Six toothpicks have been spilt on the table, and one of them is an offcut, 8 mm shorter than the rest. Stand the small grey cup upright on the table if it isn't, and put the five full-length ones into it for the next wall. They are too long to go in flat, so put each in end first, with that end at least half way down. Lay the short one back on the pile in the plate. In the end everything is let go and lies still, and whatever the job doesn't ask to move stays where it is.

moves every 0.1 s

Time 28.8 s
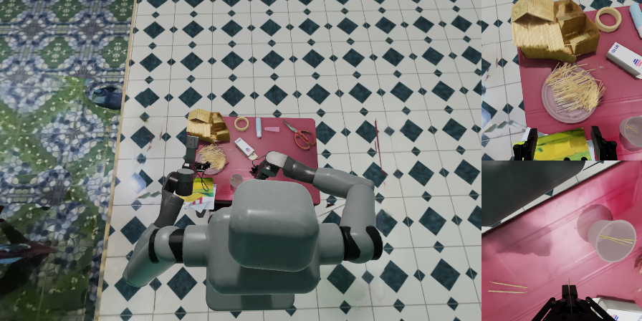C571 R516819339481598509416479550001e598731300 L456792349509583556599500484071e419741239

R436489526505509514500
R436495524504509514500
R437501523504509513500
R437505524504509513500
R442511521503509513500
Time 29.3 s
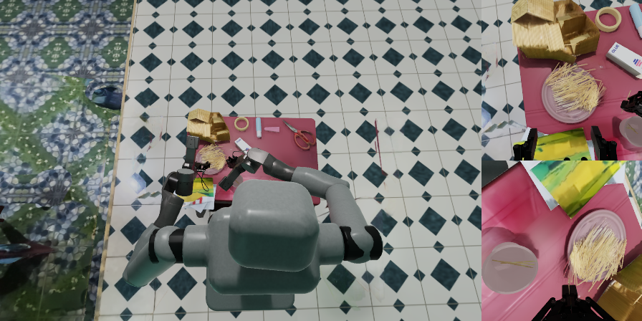C571 R485818353461589522433456559001e580736301 L456792349509583556599500484071e419741239

R448514519503508512500
R461517513502506508500
R469517509501504505500
R481514506500502502500
R488511503
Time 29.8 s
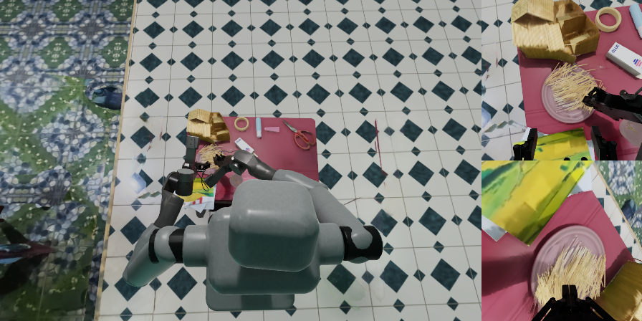C571 R470826359454584528442448563001e562738299 L456792349509583556599500484071e419741239

R494510502
R496509502
R498507501
R498505500
R498502500
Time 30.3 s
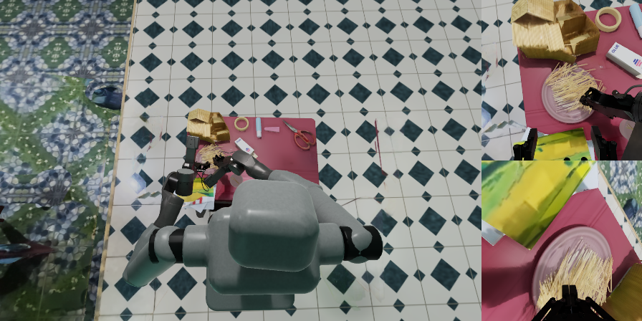C571 R469831360454584528443448563001e558737299 L456792349509583556599500484071e419741239

R498500499
R498499499
R498499499
R497499499
R497499499
R498499499
hold
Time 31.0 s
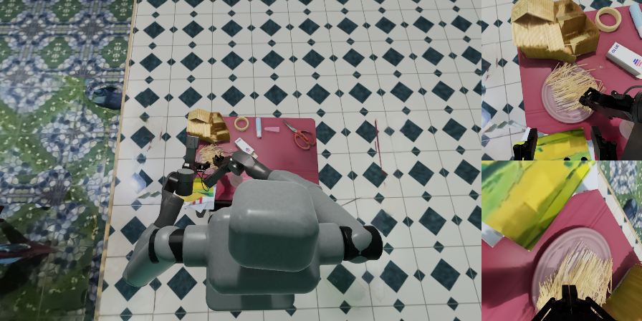C571 R469830360454584528443447563001e558737299 L456792349509583556599500484071e419741239

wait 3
R500499500500500501508
R500498500500500501508
R503493500499504500507
R504488500497507499500
R515480496494514499500
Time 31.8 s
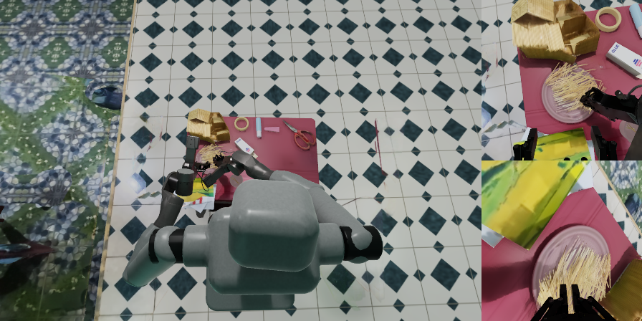C571 R471827359457586529447450569006e561738298 L456792349509583556599500484071e419741239

R528475493492520499500
R540480488490524499500
R546486486489526498500
R550492484488527498500
R550495484489527498500
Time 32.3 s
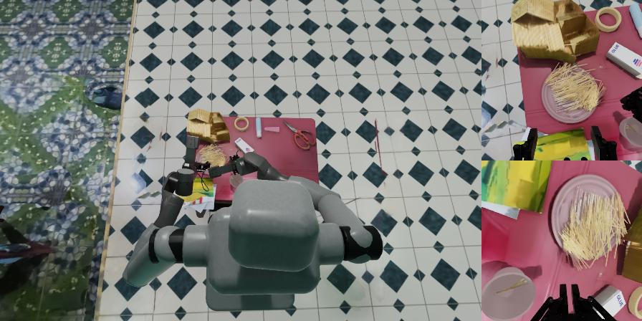C571 R493820353475593528483467593006e576743292 L456792349509583556599500484071e419741239

R551500484489528498500
R550502484489528498500
R551504484488527498500e519505484
R551506484488527498500
R552508486489527497500
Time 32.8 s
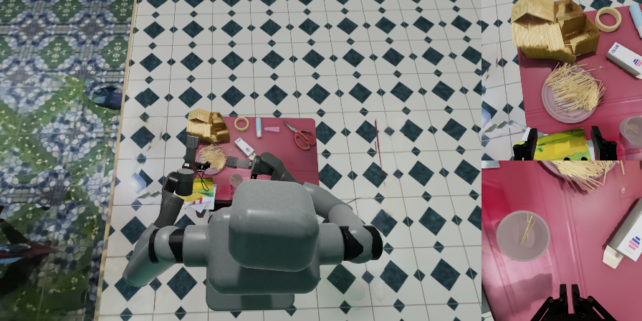C571 R519822344491598517530486595006e585746282 L456792349509583556599500484071e419741239

R551510484488528497500
R549513485489527497500
R544516482488527499500
R536520481490521500500
R531521486493515500500
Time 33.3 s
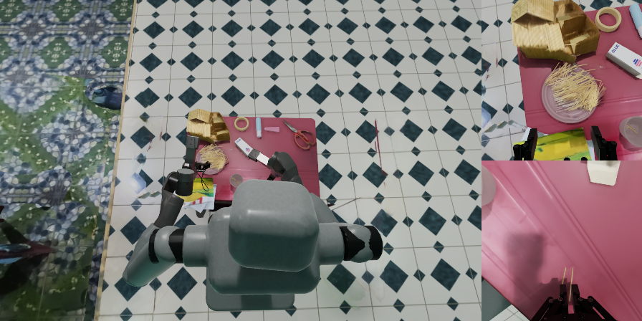C571 R541829337499600502565499576006e580751267 L456792349509583556599500484071e419741239

R520517491497507500500
R511513496
R503507498
R501503499
hold
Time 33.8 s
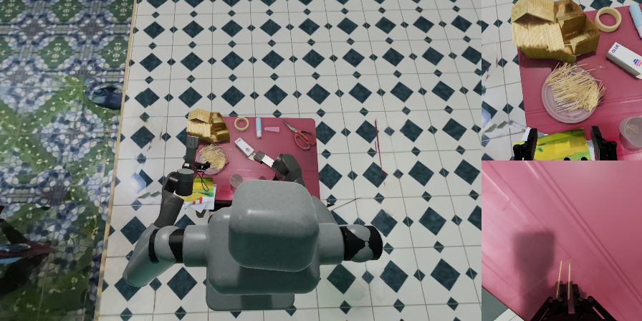C571 R546833336499600501568500574006e579752265 L456792349509583556599500484071e419741239

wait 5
R500504501
R500509501
R500510500
R500509499
R500507499
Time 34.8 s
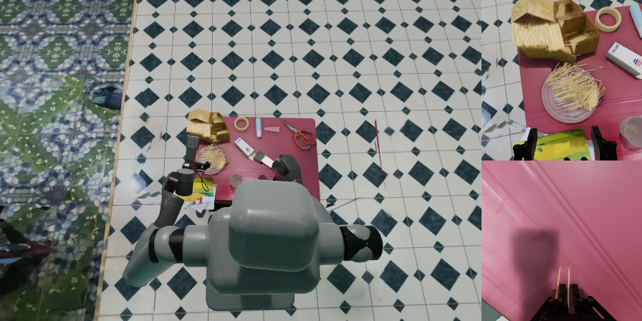C571 R546837336499600501568500573006e577752265 L456792349509583556599500484071e419741239

R500505499
R500503500499500499495
R500504499499500499495
R499503498e495500499
R499502498
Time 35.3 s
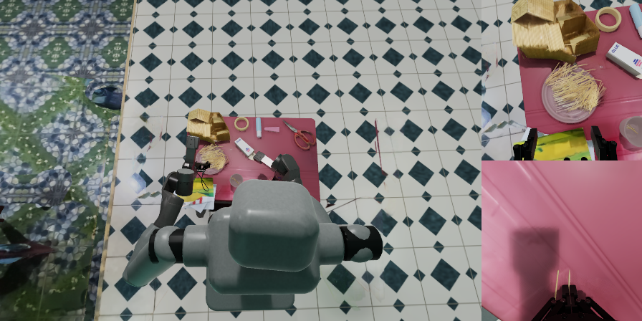C571 R546837337500600501568499573001e576752265 L456792349509583556599500484071e419741239

R500502497
R500502497499500500507
R500502497
R500502497
R500502497
R500502497
R500495497500499501490
R499488497
R492479500505499506500
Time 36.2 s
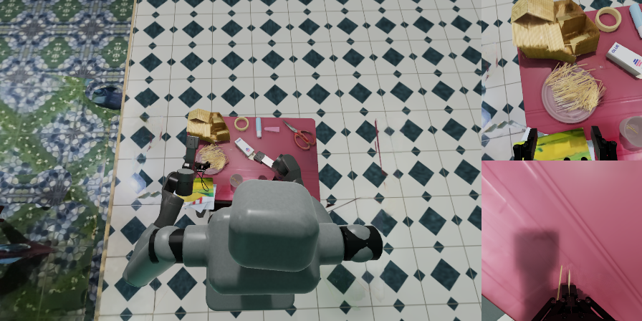C571 R544834336497600502568501574001e577752262 L456792349509583556599500484071e419741239

R484473502510499511500
R476473500513500515500
R470475498514500516500
R464478497514500518500
R463481497514500518500
